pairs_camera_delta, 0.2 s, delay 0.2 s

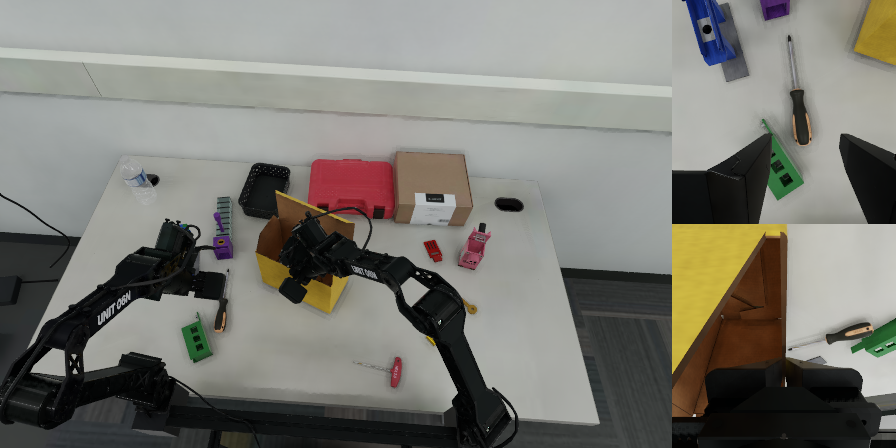R -107 122 1055, -53 25 81, -44 73 -52, 2. L -338 147 968, 1 24 97, 99 11 -4, 40. Camera 1136, 2 -55 -84

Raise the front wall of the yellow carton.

R: position x=-16 y=-27 z=+15 rotation rx=+1.0 ry=-8.8 rz=-13.6 grip=-2 | L: position x=+0 y=+0 z=+0 rotation rx=+0.0 ry=+0.0 rz=-0.1 grip=+1
